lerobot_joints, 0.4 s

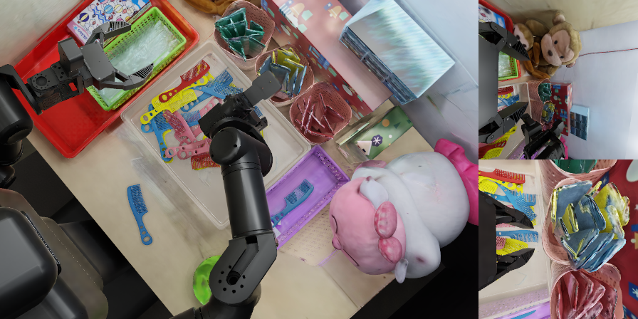R joints -93 -16 109 -75 -154 18 -60, 567 -21 54, 36 -2 -93, -6 -100 0, 49. L joints 3 9 9 -158 16 77 -4, 469 221 226, 94 -17 -29, -17 -98 1, 94. Camera 400 -159 1262, 5 6 -100, 76 -66 0
{"right_j1.pos": -93.3, "right_j2.pos": -15.7, "right_j3.pos": 109.0, "right_j4.pos": -75.0, "right_j5.pos": -153.7, "right_j6.pos": 17.6, "right_j7.pos": -59.5, "right_grip.pos": 52, "left_j1.pos": 2.8, "left_j2.pos": 8.5, "left_j3.pos": 9.4, "left_j4.pos": -157.6, "left_j5.pos": 16.4, "left_j6.pos": 77.0, "left_j7.pos": -3.9, "left_grip.pos": 100}

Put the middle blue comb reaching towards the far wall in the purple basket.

{"right_j1.pos": -90.3, "right_j2.pos": -14.1, "right_j3.pos": 106.9, "right_j4.pos": -71.9, "right_j5.pos": -151.5, "right_j6.pos": 18.5, "right_j7.pos": -60.0, "right_grip.pos": 52, "left_j1.pos": 2.8, "left_j2.pos": 8.5, "left_j3.pos": 9.4, "left_j4.pos": -157.6, "left_j5.pos": 16.4, "left_j6.pos": 77.0, "left_j7.pos": -3.9, "left_grip.pos": 100}
